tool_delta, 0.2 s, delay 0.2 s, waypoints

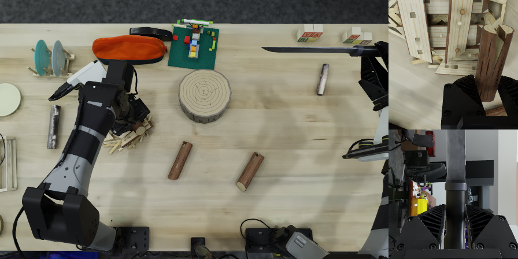R 357 504 253, -50 1 87, 1 -100 1, 29. L -185 795 174, 1 100 1, 78 -1 63, 33. Camera 870, 0 98 19, 100 0 0

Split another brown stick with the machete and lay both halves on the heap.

R500501500501499500471 L494493525503497500467
